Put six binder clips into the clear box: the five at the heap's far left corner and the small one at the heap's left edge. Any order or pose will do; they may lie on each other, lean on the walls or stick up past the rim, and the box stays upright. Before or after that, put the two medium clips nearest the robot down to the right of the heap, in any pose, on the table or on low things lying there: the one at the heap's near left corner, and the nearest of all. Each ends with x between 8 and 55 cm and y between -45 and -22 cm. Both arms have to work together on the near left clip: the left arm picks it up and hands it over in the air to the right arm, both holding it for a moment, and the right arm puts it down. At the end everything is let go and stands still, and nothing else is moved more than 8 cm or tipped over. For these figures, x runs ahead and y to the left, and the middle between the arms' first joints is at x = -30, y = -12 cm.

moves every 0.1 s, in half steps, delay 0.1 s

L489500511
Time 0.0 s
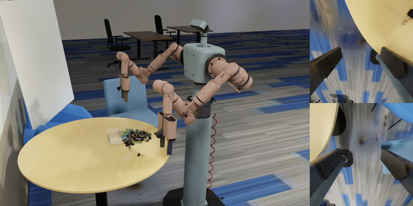C520 R441688788496600500467499595082e478655822 L515689589498600497464502593082e547657627

L478498519502500501500
R501502502 L457496542506502502500
L438494560510502503500
L425494575512502503500
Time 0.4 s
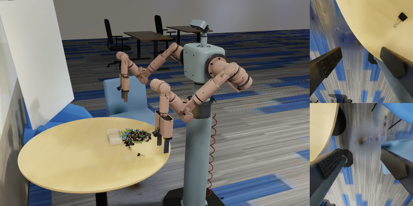C520 R441688788496600500467499595082e478655822 L509689595498600501463499593082e544655631

L419492583512502503500
L418492585512502503500e482476512
L417492583512504503500e486482492
L420494580510506503500
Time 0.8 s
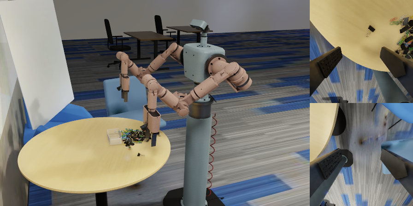C520 R441688788496600500467499595082e478655822 L492687613496599510463489592082e539649636

L420492580510504503500
L425492577509502505500
L431492568509502505500
L452496547506504502500
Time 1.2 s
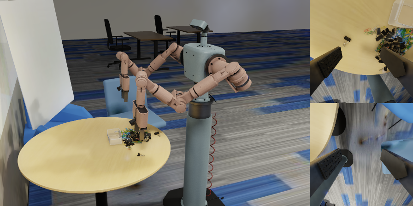C520 R441688788496600500467499595082e478655822 L476686629494598517465482592082e536643635

L467496528504502501500
L484498512e497494481
L496498501e500500484
L499502496
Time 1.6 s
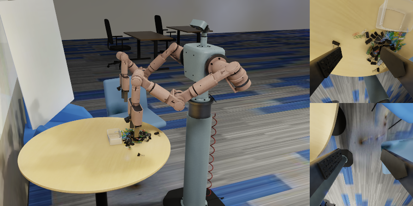C520 R441688788496600500467499595082e478655822 L470685636493598520466479592082e534640634

hold
hold
L504510487496510499460
L508522477492518500460
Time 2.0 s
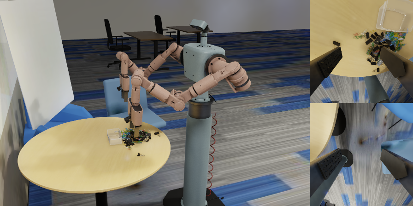C520 R441688788496600500467499595082e478655822 L470685635493598520468479592069e534640632

L519544453484536500478
L528564435478552498489e523530425
L529572431478550496495e528532421
L527576431478548496500
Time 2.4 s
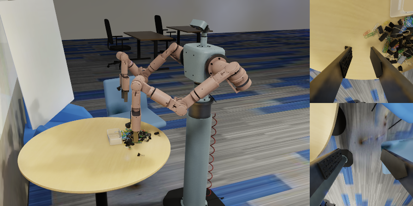C520 R441688788496600500467499595082e478655822 L474695626498600509498491600037e537645624

L519564455486528498500
L513552477492512498500
L505534489496506499500e510508478
L501520496e506502477
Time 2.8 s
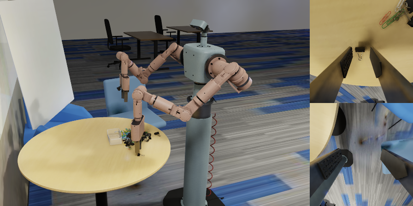C520 R441688788496600500467499595082e478655822 L477707618500600500517500599036e542650617

L501510496
hold
hold
hold
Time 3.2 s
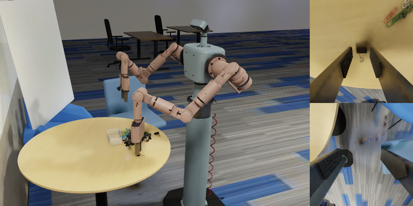C520 R441688788496600500467499595082e478655822 L477708617499600499518501598036e542650614

L502504501502498499500
L504508501
L502512501500498500500
L502516501
L502514501e506502485
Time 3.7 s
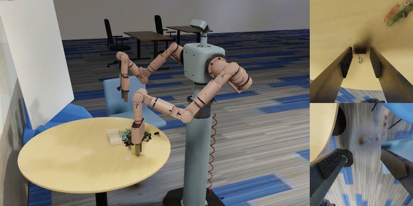C520 R441688788496600500467499595082e478655822 L477710618500600501517499599036e543651614

L500510500e503498482
L501504498500500500481
L501500498500498500481
L500500500500500500493
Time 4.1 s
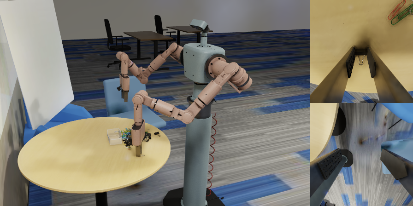C520 R441688788496600500467499595082e478655822 L477712618500600500516500599024e544651612

L500500500500500500494
L500500500500500500494
L500500500500500500504
L500494500
L498488501
L488476515501498504500
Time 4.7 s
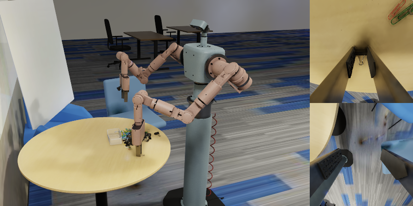C520 R441688788496600500467499595082e478655822 L478712617500600500516500599024e543651613

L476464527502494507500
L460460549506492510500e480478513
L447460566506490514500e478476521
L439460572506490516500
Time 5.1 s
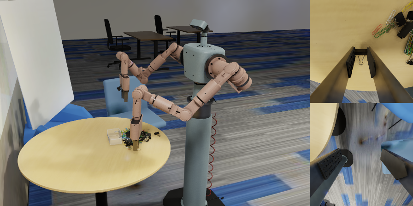C520 R441688788496600500467499595082e478655822 L471705625494600503510498599024e541648615

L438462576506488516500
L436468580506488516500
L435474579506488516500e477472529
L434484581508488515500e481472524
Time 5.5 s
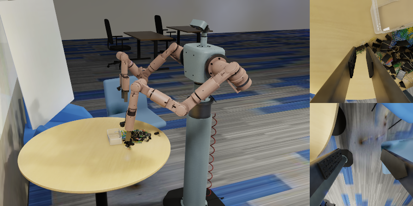C520 R441688788496600500467499595082e478655822 L458698641482598507500493600019e536644624

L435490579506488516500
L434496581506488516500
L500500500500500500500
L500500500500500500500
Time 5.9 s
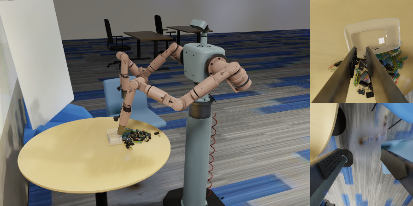C520 R441688788496600500467499595082e478655822 L447696656473596509494489599018e533640630

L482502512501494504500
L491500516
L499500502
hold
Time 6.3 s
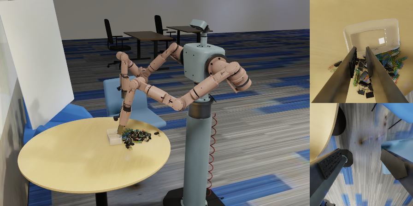C520 R441688788496600500467499595082e478655822 L445696656471595509493489599018e533640631

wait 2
L511500489499494496515
L521500477498486493515
L540504453495474486500
L555508434496462478500e497488464
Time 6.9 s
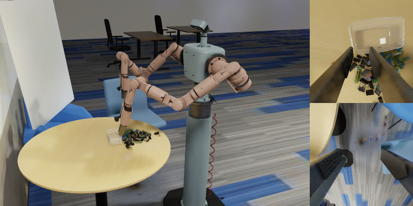C520 R441688788496600500467499595082e478655822 L449696653475597505484491598032e533640630

L551524435496462478500e497486460
L542538437493468481500
L525544461495478488500
L509544482498490493500
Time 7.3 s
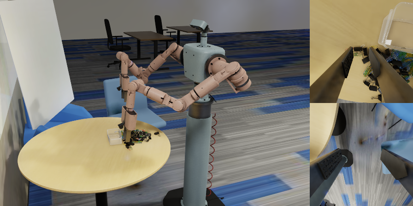C520 R441688788496600500467499595082e478655822 L458702640488599497458498591032e533638625

L504532493e498494485
L501518498e498492479
L499508496
hold
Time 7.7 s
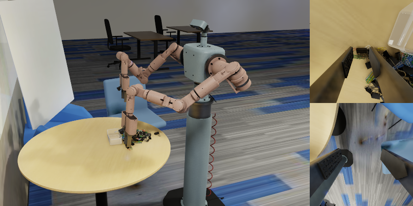C520 R441688788496600500467499595082e478655822 L459708638491600496455500589032e533638623

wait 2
L501500498
L502502494500498500500
L501508490500496500500
L501516490
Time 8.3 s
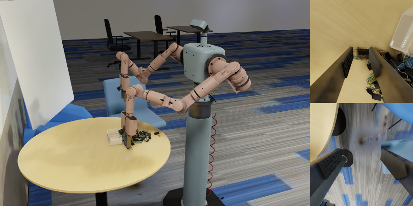C520 R441688788496600500467499595082e478655822 L459709637491599496454500589032e533638622

L499516496e501494482
L499516498e499492481
L499508496500500500484
L501502498500498500484
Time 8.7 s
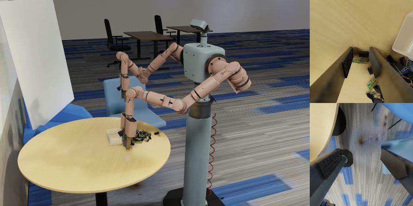C520 R441688788496600500467499595082e478655822 L458711637490599496454499589028e533637620

L502502499498500499494
hold
hold
hold
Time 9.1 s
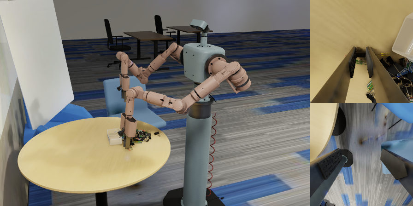C520 R441688788496600500467499595082e478655822 L458711636490599495453499589019e533637620

L502494501
L502488501
L500466508501502504500
L495446517502506507500
L483438533503512511500e497484482
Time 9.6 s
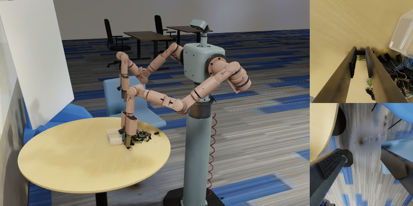C520 R441688788496600500467499595082e478655822 L459706638489599496454499589018e533637619

L473436546503514518500e494482486
L458454561505516520500
L449476573505516518500
L442490582505516518500
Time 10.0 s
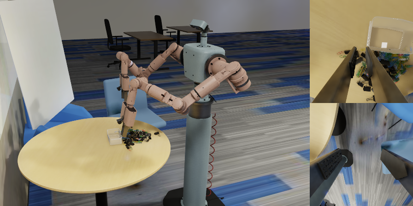C520 R441688788496600500467499595082e478655822 L452696648477597501464491593018e532634619

L439496587505518520500
L444498582503516518500
L450500577504514516500
L464498554503510511500
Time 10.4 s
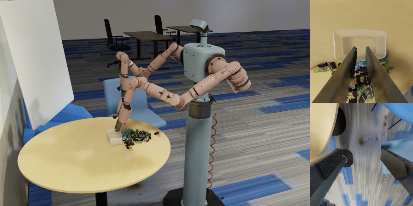C520 R441688788496600500467499595082e478655822 L440695666465593508478483596018e530633627

L478498535500506506500
L489500516
L496500505
hold
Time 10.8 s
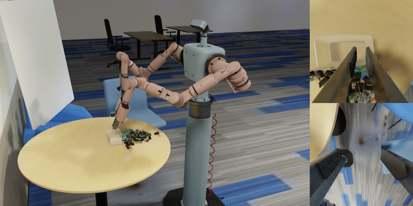C520 R441688788496600500467499595082e478655822 L435695672461592510482482597018e529632632

hold
hold
hold
L510500488501498498516
L517502476500496494516
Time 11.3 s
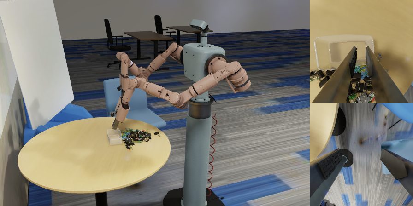C520 R441688788496600500467499595082e478655822 L436695672461592510482482597023e529632631

L532506451497490487505
L546506432496486484500
L555506420495484482500
L562508411494482478500
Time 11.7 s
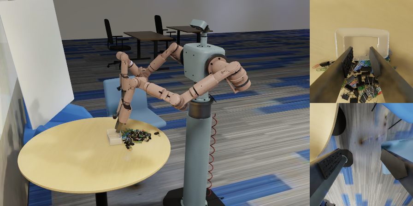C520 R441688788496600500467499595082e478655822 L443696661469595504474487596033e530632626

L562514411494480478500
L557518412496480478500
L545528427497486482500
L534536445495488486500
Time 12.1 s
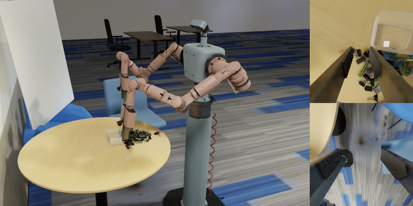C520 R441688788496600500467499595082e478655822 L455699643484599497460496591033e531633619

L519540468498492491500
L508540486
L502528494
L501518498e498494499
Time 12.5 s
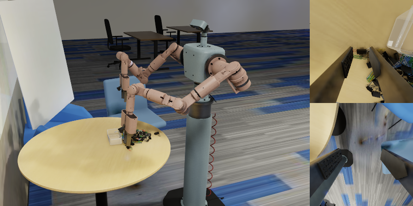C520 R441688788496600500467499595082e478655822 L459706637490599496455499589033e532635617

L500508500e496492499
hold
hold
hold
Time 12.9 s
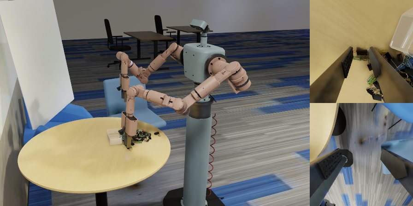C520 R441688788496600500467499595082e478655822 L459708637490599496455499589033e532635616

L502504501499498498500
L503508503
L501512502500496500500
L501518502
L502516501
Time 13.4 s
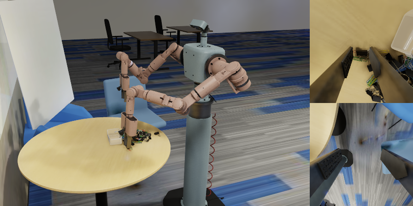C520 R441688788496600500467499595082e478655822 L459710637491600496453499588033e532635617

L500512500
L500506500500500500484
L500502500500500500484
L500500500500500500493
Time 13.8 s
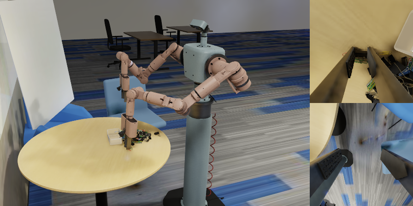C520 R441688788496600500467499595082e478655822 L459712637491600496452499588024e533636617

L500500500500500500494
L500500500500500500494
L502502501500500500504
hold
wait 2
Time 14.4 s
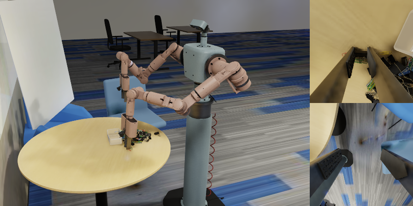C520 R441688788496600500467499595082e478655822 L459712637491599496453499588024e533636617

L500492500
L499484502
L495460511501504504500
L491438518502508509500
L475436537503514513500
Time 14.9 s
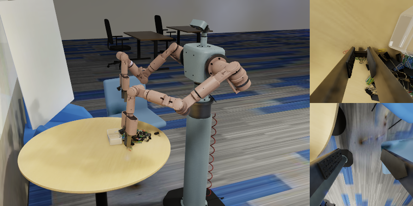C520 R441688788496600500467499595082e478655822 L459707639489599496455498589024e532635617

L461440551503518518500
L444462570503520519500
L432482581503522519500
L432492581503520519500
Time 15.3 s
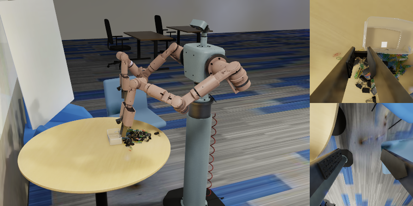C520 R441688788496600500467499595082e478655822 L450697651476597501468491594024e531632620

L435494578503518518500
L455498556503512511500
L471498536502506507500
L487498517
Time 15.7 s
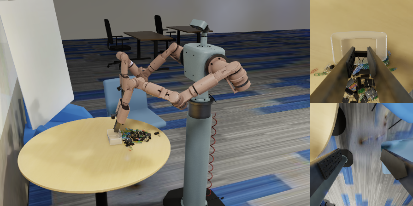C520 R441688788496600500467499595082e478655822 L438696664467594507480486597024e528629628

L497498503
hold
hold
L499508502
L499518502
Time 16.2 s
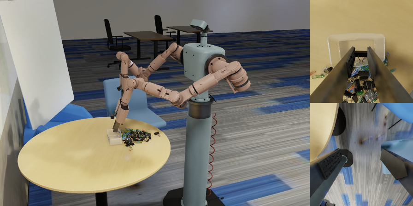C520 R441688788496600500467499595082e478655822 L437696665466594507480486597024e528629629

L500536500
L500550500
L500550500
L499544502
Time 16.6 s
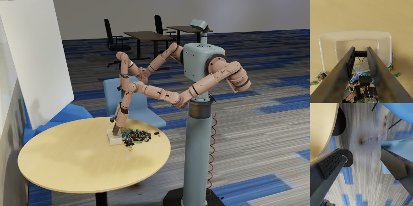C520 R441688788496600500467499595082e478655822 L436704665465594507480486597024e529631630

L501528502
L501514502
L500506500
Le505510497
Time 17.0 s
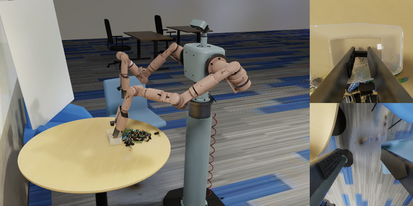C520 R441688788496600500467499595082e478655822 L436709666466594507480486597024e529633632

hold
hold
hold
hold
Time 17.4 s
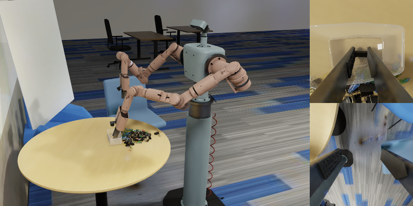C520 R441688788496600500467499595082e478655822 L436709666465594506481486597024e530633632

L500500500499502502514
L500500500499502502508
L502496501
L500488500
